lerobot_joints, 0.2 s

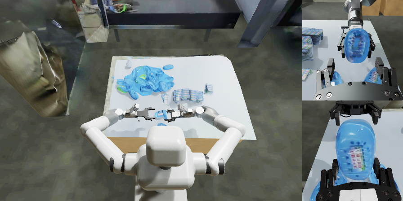R joints 71 41 -114 -71 74 -33 50, 413 -32 118, -3 98 -20, 100 3 1, 60. L joints -72 45 119 -73 -88 -42 -57, 415 68 156, 6 -100 -2, -100 -6 1, 69. Camera -152 45 1298, 51 3 -86, 3 -100 -2
{"right_j1.pos": 70.8, "right_j2.pos": 41.4, "right_j3.pos": -114.1, "right_j4.pos": -71.1, "right_j5.pos": 74.5, "right_j6.pos": -32.8, "right_j7.pos": 50.2, "right_grip.pos": 85, "left_j1.pos": -72.1, "left_j2.pos": 45.1, "left_j3.pos": 119.3, "left_j4.pos": -72.6, "left_j5.pos": -87.9, "left_j6.pos": -42.4, "left_j7.pos": -56.7, "left_grip.pos": 99}

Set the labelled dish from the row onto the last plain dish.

{"right_j1.pos": 81.2, "right_j2.pos": 42.7, "right_j3.pos": -118.1, "right_j4.pos": -79.3, "right_j5.pos": 65.5, "right_j6.pos": -19.7, "right_j7.pos": 43.6, "right_grip.pos": 69, "left_j1.pos": -75.2, "left_j2.pos": 58.3, "left_j3.pos": 119.8, "left_j4.pos": -81.3, "left_j5.pos": -81.8, "left_j6.pos": -37.9, "left_j7.pos": -49.6, "left_grip.pos": 100}
